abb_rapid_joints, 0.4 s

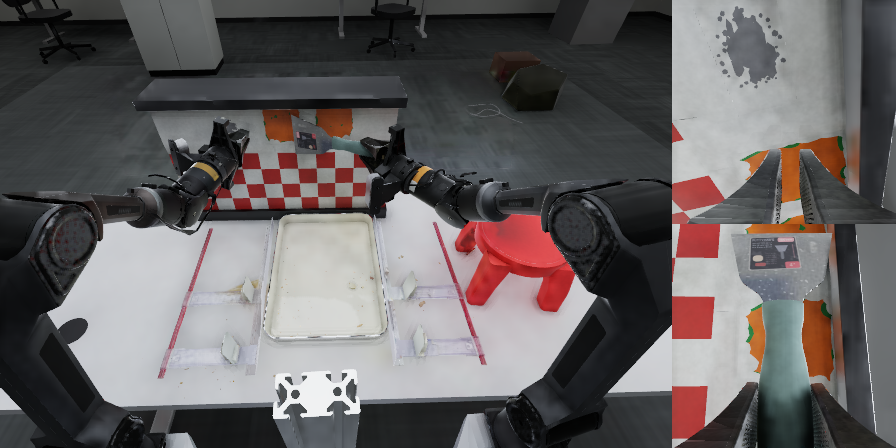R joints 13 101 -54 -36 -48 -65, 452 -96 283, 84 55 1, -2 1 100, 27. L joints -9 101 -57 17 -45 -97, 508 161 289, 93 -35 3, -11 -18 98, 9. Camera -121 -4 637, 72 -4 -70, -5 -100 -1
T_ROB_R: MoveAbsJ [12.6,101.1,-53.8,-35.8,-47.5,-65.2], vmax, fine, tool0;
T_ROB_R: g_MoveTo 26.7;
T_ROB_L: MoveAbsJ [-9.0,101.2,-57.2,16.7,-45.0,-96.5], vmax, fine, tool0;
T_ROB_L: g_MoveTo 9.4;

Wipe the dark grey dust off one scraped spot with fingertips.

T_ROB_R: MoveAbsJ [10.7,100.3,-52.7,-37.9,-47.8,-64.4], vmax, fine, tool0;
T_ROB_R: g_MoveTo 0.0;
T_ROB_L: MoveAbsJ [-9.5,101.9,-58.3,16.7,-44.5,-95.9], vmax, fine, tool0;
T_ROB_L: g_MoveTo 8.9;
